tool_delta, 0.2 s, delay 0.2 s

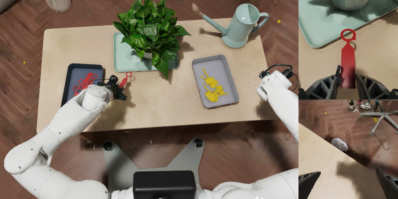R 553 1027 405, 45 81 37, 63 1 -78, 81. L -148 1098 421, 30 81 51, 87 -1 -49, 22. Camera 1177, 0 95 31, 100 0 0

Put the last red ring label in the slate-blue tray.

R500500500500500500501 L447386465501499500488
